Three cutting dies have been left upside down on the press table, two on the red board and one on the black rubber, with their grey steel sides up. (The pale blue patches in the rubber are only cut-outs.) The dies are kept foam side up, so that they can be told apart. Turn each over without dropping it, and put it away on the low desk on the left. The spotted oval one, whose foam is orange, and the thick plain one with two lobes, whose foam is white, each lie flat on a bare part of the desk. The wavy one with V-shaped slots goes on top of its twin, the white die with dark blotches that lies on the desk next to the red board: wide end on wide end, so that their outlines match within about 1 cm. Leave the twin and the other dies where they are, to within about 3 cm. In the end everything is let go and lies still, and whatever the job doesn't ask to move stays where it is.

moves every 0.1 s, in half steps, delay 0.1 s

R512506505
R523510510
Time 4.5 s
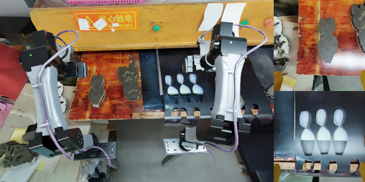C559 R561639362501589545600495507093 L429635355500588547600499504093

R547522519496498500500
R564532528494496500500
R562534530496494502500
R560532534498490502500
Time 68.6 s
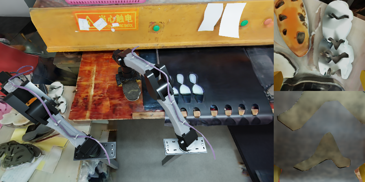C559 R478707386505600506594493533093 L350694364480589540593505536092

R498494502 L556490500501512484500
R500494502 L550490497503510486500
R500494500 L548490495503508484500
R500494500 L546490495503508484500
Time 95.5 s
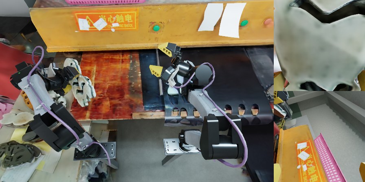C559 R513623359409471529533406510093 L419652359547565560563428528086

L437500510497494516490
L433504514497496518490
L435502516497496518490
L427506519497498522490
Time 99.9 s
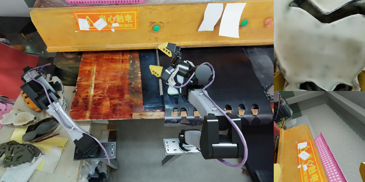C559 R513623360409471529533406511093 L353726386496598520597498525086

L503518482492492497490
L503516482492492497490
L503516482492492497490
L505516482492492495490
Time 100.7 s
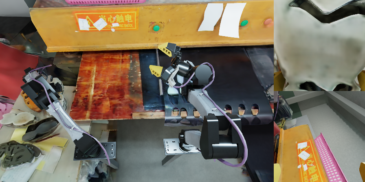C559 R513623360409471529533406511093 L353729385496598518597499526086

L504496494
L504496494
L502496496
L502496496
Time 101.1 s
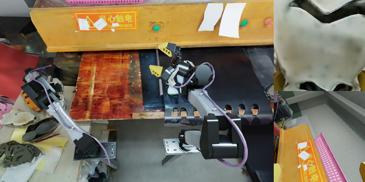C559 R513623360409471529533406511093 L353729384496598517596499527086

L500494498
L500494500
L498494500
L498494500
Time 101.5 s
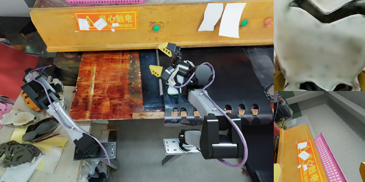C559 R513623360409471529533406511093 L353729384497599517596498528086

L498494502
L498494502
L498494502
L498494502
L498500502
L496506502
L496512502
L496518502
L498522500
L500526500
L500530502
L500530502
L498528504
L498528504
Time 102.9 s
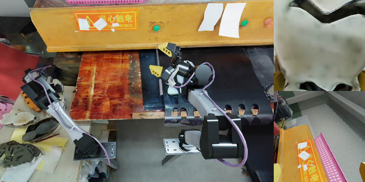C559 R513623360409471529533406511093 L353730383497599516596498528086

L498528504
L498526504
L498528504
L500524504
L500516502
L500506502
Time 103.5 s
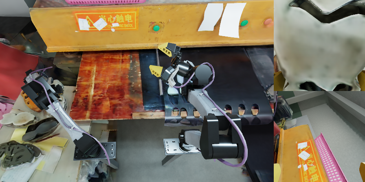C559 R513623360409471529533406511093 L353733383497599516596498528086

hold
hold
hold
L502498500500500500514
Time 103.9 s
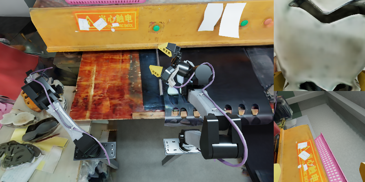C559 R513623360409471529533406511093 L352733384497599517596498528086

L502498500500500500508
L502482500500500500507
L504468496
L509436493
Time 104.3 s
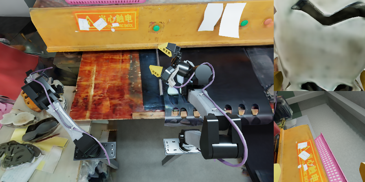C559 R513623360409471529533406511093 L352733384496598517596499528092

L513404489
L520370475506498500500
L527354462512498503500
L536358440518498503500
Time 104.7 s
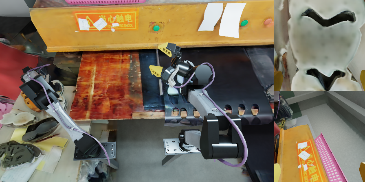C559 R513623360409471529533406511093 L353719383494598521596500528092

L535372430526498504500
L529392426530500504500
L521402429534502506500
L511424451530504506500
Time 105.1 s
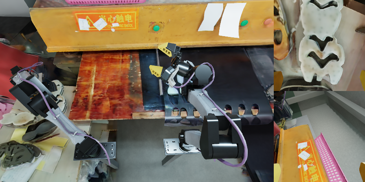C559 R513623360409471529533406511093 L358700369491594531595499531092

L510444469524506506500
L509468493516506503500
L514488501510506501500
L512494503506506498500
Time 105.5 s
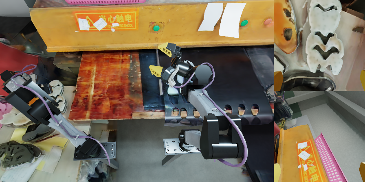C559 R513623360409471529533406511093 L357694364488591540595499531092

L512494503504504498500
L510490501
L510492501
L508492501
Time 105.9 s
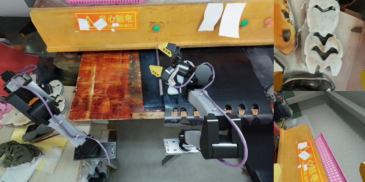C559 R513623360409471529533406511093 L358694365489591541595499530092

L506492500
L502496500
hold
hold
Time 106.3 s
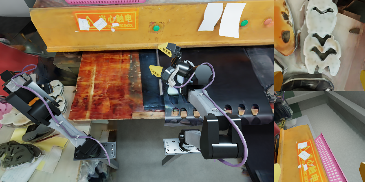C559 R513623360409471529533406511093 L359692365489590542596498529092

hold
hold
hold
hold
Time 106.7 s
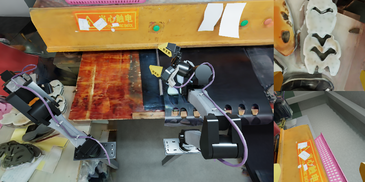C559 R513623360409471529533406511093 L359692365489590542596498529092

hold
hold
hold
hold
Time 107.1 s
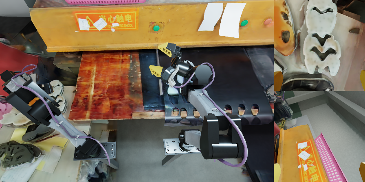C559 R513623360409471529533406511093 L359692365489590542596498529092

hold
hold
hold
hold
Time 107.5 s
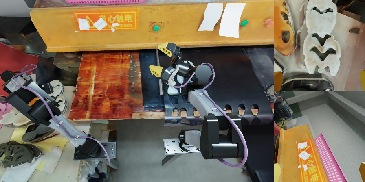C559 R513623360409471529533406511093 L359692365489590542596498529092

done
